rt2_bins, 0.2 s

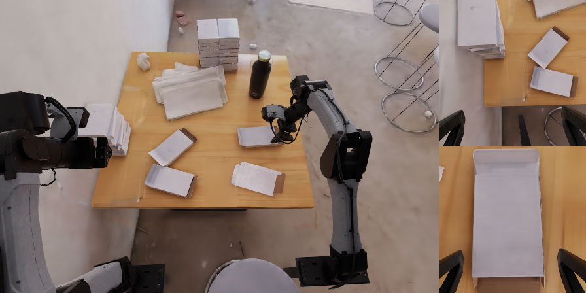R 488 -184 51, -3 53 -85, 100 6 0, 98. L 276 352 305, 48 0 -88, -3 -100 -1, 98. Camera -5 48 818, 49 -3 -87, -4 -100 1

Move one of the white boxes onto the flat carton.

0 126 128 124 128 128 128 0 128 128 128 128 128 128 0
